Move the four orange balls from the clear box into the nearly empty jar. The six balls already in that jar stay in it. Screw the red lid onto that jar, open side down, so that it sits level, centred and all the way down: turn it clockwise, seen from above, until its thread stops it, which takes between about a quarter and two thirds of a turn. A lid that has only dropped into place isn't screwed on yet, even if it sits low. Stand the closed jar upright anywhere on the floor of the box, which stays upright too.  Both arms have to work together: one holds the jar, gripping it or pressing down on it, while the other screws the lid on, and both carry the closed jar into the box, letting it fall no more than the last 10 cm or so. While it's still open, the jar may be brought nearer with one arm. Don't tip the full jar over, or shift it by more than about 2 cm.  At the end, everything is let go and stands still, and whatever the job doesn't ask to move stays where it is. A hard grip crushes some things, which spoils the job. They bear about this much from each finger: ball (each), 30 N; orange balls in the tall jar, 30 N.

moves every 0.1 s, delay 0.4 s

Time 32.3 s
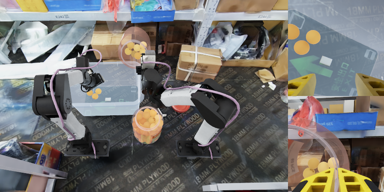C560 R504644391495488599600497505004 L433704388513588546585466541047

L491519494497502504500
L491518494497501504500
L491519493496501503500
L492519492495500503500
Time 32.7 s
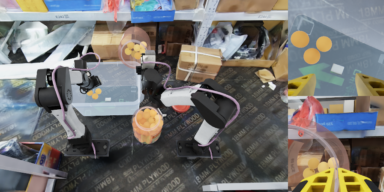C560 R504644391495488599600497505004 L427712390510589544587471540047

L493516492496500503500
L494514493496500503500
L493513493497500502500
L493514493496500502500
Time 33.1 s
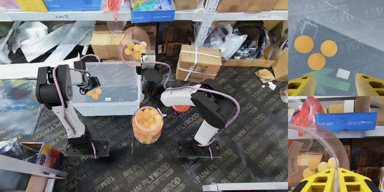C560 R504644391495488599600497505004 L424716391508589544588473538047

L495512493496500502500
L498509493496500501500
L499506493497500501500
L499505494
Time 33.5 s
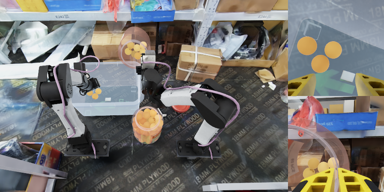C560 R504644391495488599600497505004 L422718391507590544589475538047

L500506493497499501500
L500506493497499500500
L500506493497499500500
L500505493497499500500
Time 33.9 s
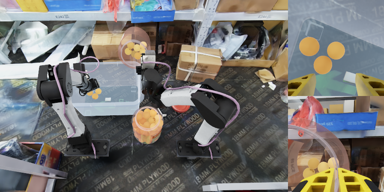C560 R504644391495488599600497505004 L422719391507590543590475537047

L500504493
L501504494
L501504494
L502503494
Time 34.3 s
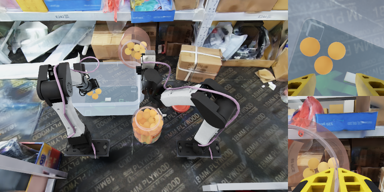C560 R504644391495488599600497505004 L422720391506590543590476538047

L502503495
L501501497
hold
hold
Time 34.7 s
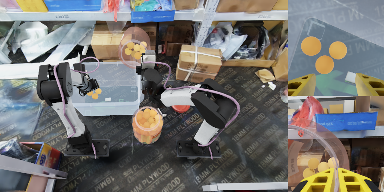C560 R504644391495488599600497505004 L421720390505591542590477538047

hold
hold
L499513500501502501500
L498526500502504501500
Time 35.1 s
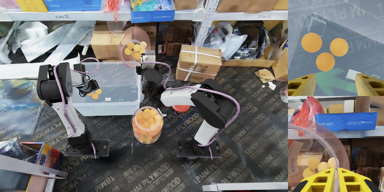C560 R504644391495488599600497505004 L422721389506591541589477539047

L496538500503505502500
L495542503505506503500
L494528510508506503500
L495520516510505503500
L495516519510504502500
L496515517509503502500
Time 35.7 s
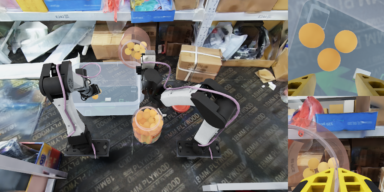C560 R504644391495488599600497505004 L421733385506593536590479538047

L497515513506503501500
L498505513506502501500
L498499513506502500500
L498499510505502500495
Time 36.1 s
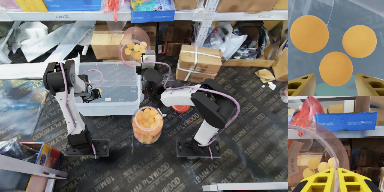C560 R504644391495488599600497505004 L421742385505592539591480535047

L499499509504502500495
L499499507503502500494
L499499507503502500494
L500499506503502499494
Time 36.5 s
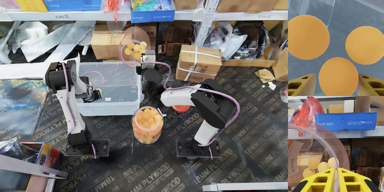C560 R504644391495488599600497505004 L420743387505591542592480534045

L500499506502501499494
L501499504501501500494
L501499503501501500495
L501499501500500500507
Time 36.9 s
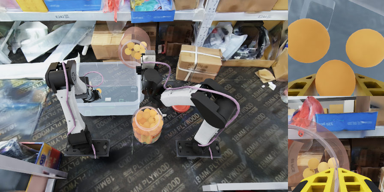C560 R504644391495488599600497505004 L420743387505590543592479533038

hold
hold
L500485499
L500471499
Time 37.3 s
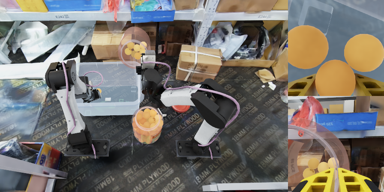C560 R504644391495488599600497505004 L420743389506590544592478532038

L501449499
L500430501
L505424496500500499500
L510427490498499497500
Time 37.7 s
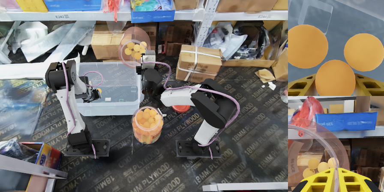C560 R504644391495488599600497505004 L420742388506590543592479532038

L518433484496498495500
L524435480496497493500
L532437477497496489500
L535437475498494485500
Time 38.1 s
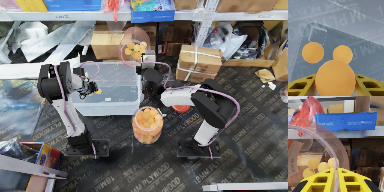C560 R504644391495488599600497505004 L420719391505587549592477531038

L538439473500491482500
L541441472501490479500
L544442472502489477500
L545441473502488476500
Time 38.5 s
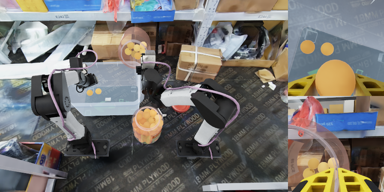C560 R504644391495488599600497505004 L427698388510586551590470532038

L544440474503488475500
L544439475503487475500
L543440477503487475500
L544440479503487475500
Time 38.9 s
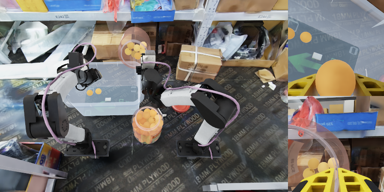C560 R504644391495488599600497505004 L440679381522580556580452536038

L546443485503487475500
L547445490503486477500
L549450500503485479500
L548452508504484481500
